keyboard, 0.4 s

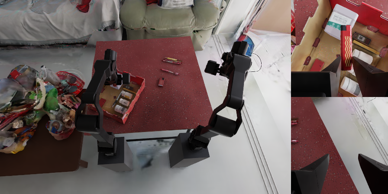R 397 658 509, 20 86 46, 92 -1 -39, 50. L -188 730 505, -6 95 32, 100 5 4, 16. Camera 879, -1 87 49, 100 1 0

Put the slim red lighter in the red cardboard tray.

L> a32 f60 s7 i4 q13 l2 x16
